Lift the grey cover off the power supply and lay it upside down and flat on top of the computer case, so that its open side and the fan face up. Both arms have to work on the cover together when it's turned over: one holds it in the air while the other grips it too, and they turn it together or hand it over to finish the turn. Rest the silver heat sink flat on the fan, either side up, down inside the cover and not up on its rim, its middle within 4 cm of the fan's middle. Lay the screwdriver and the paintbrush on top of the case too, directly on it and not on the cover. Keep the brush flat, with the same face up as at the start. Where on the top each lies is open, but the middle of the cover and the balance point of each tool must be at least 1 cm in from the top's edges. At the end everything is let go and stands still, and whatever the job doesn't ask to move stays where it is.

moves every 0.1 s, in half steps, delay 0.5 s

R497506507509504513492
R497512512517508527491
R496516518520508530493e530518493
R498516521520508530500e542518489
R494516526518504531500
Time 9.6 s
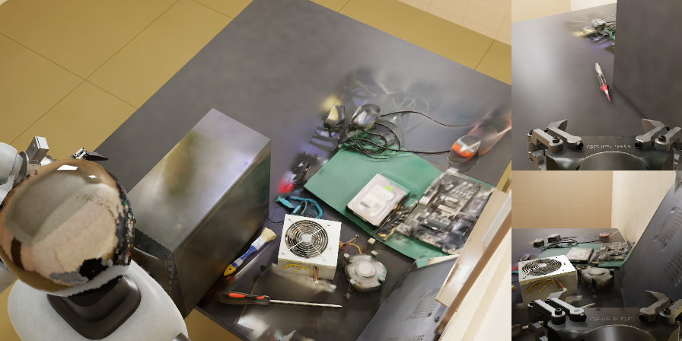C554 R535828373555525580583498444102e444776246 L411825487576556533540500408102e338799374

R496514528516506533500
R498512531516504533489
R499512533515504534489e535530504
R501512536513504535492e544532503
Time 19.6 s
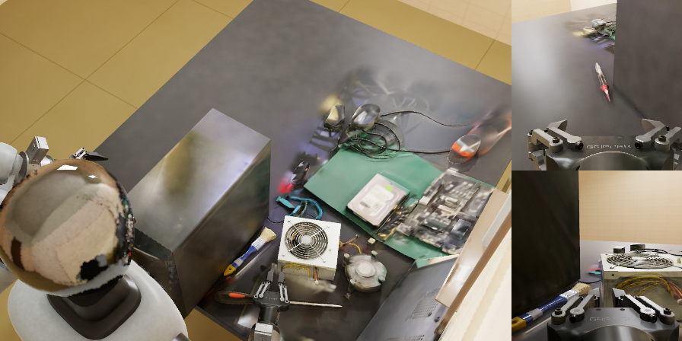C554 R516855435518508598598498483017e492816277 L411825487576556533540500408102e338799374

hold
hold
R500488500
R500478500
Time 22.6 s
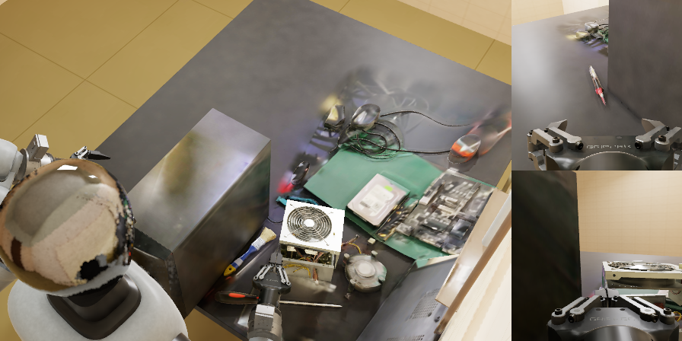C554 R516827435519506598598504481003e491813271 L415819485580554526529503404102e335796379

R513426501513500528499e478508511 L556408499492522471500e482458575
R515426504511498529499e481512519 L552422504486518473487
R514426505510496530499 L553424508482514471488
R517424510508494529499 L551430510476508470491e504484554
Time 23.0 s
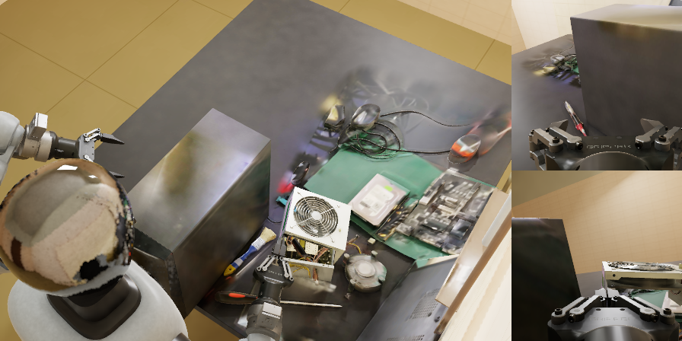C554 R518811432522499598594526479003e487813270 L425800482590544508505506400094e329789393

R519422513506494528499 L550434511473506473500e501480546
R520424518504494529499 L547446513471504477488
R520422520504492529499 L548446515471502477489
R519424523503492528499e550522565 L548452515468502476492
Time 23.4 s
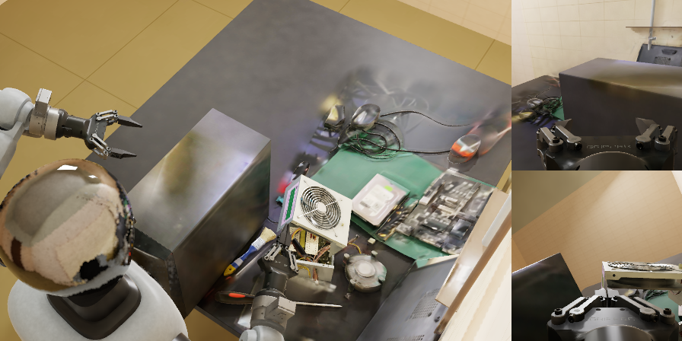C554 R520799433521497598586548483003e485815273 L437781482597523492492498400082e328785407

R523424525500492527499e568518569 L548454515468502479500e508490531
R517428530496490525499 L547458518466500480489e501482529
R521426532496490525499 L549462516467498482489
R520424538496490525499e584500599 L549468516467498485492
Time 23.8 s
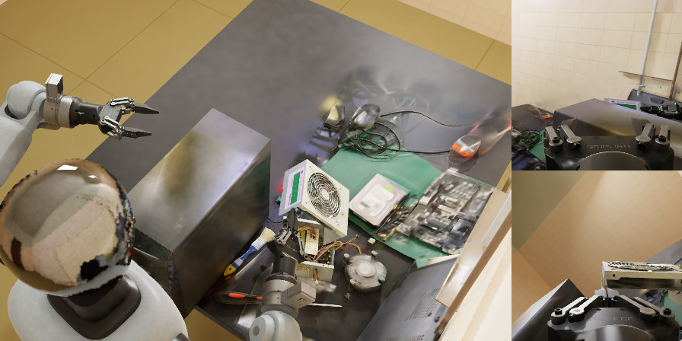C554 R523786436516501599573567488003e487819283 L447768484599501486487479403071e330783416

R525428541493492525499e610482591 L551462512467498485500e509496523
R522434544491492521499 L552464514467496485487e504488522
R518436546491492521499 L555474512467496489488
R514454532495496514499e588460543 L536484506480498492491
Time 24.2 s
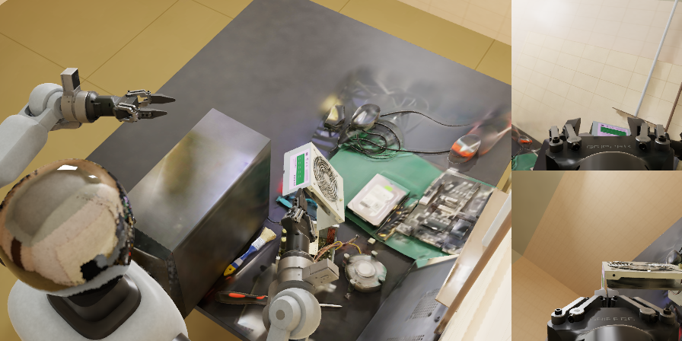C554 R526773442508507599558581489003e498822300 L457758488598482489482459411061e332783422

R517454534495496514499e600446532 L535482504481498494500e502488516
R515460541486494518499 L545480514473494493500e502486520
R515456538489496513499 L541484505479496495500
R512452541492496513499e563444553 L540488503480494497487
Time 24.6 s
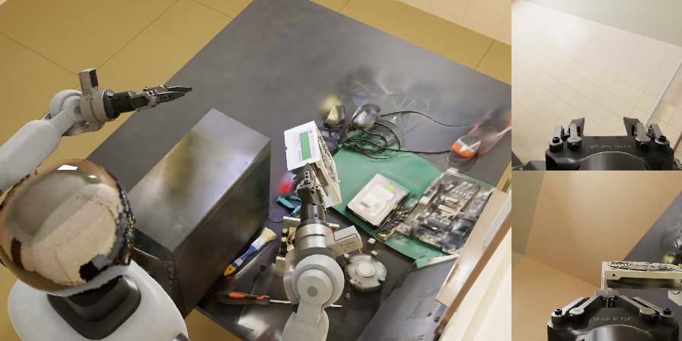C554 R530762450500516599542590486003e515819318 L467751492595470499480440423050e334784426

R511456549489496518499e569430551 L544484513476490498487
R517456544489498513499 L542486504477492499491e509502513
R517458547489500513499 L540486503478490501500e509500513
R513456555489500515499e548426552 L544490505478488504500
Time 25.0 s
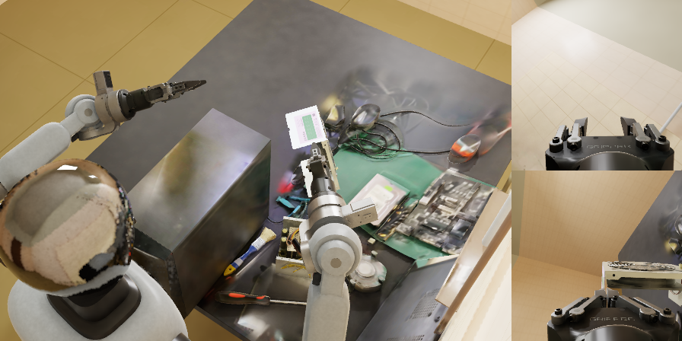C554 R534753457496521598532593481003e531809330 L475748495594466506479429432048e336784429

R508454551492498513499e552422534 L540488501481490501500
R516460550491502511499 L538490502481488504500
R517460557491506514499 L541494505477486506500
R507460554492504513499e525432538 L536492499482488506500
